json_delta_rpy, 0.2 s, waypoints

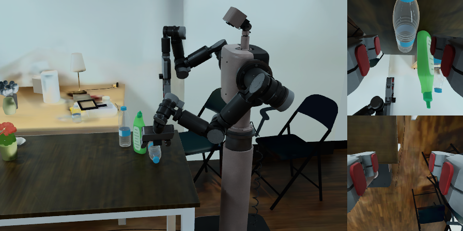R 336 -432 188, -1 -2 -100, -2 -100 2, 106. L 436 6 97, 1 -79 -62, 100 1 0, 106. Camera 532 1773 896, -10 -93 -34, -99 11 0

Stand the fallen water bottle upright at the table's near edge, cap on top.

{"right": {"position": {"x": 0.2, "y": 0.0, "z": 0.3}}, "left": {"position": {"x": 0.8, "y": -6.5, "z": -12.6}, "rotation": {"roll": 0.1, "pitch": 0.5, "yaw": 0.4}}}
